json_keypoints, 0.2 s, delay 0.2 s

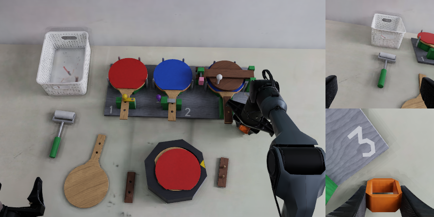R 422 -292 28, -1 -1 -100, -61 -79 2, 35. L 175 313 169, 96 6 -29, 9 -99 11, 100. Camera -2 -50 946, 46 2 -89, 4 -100 0
{"right": {"points": [423.2, -290.3, 148.4, 438.8, -269.9, 27.9, 405.1, -314.0, 28.9]}, "left": {"points": [60.6, 306.7, 203.9, 180.7, 254.2, 175.6, 169.8, 372.8, 162.6]}}

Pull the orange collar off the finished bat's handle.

{"right": {"points": [423.4, -302.4, 160.6, 426.4, -295.1, 40.4, 419.2, -313.8, 40.7]}}
